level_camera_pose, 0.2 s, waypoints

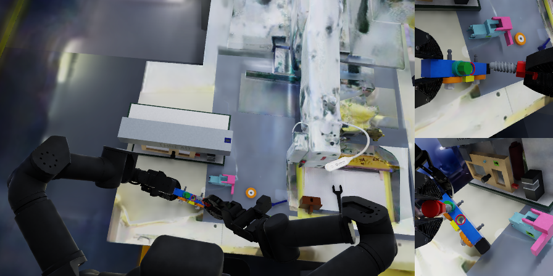R 17 1258 245, -64 63 44, 23 70 -68, 25. L -107 1316 301, 52 85 -5, -33 14 -93, 26. Camera 1441, 1 93 37, 100 -1 0
R504814311436563544523570432025 L473829325552585495467514407026

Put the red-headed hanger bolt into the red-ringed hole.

R502817313437565543530571437000 L475820327536593503459519411000
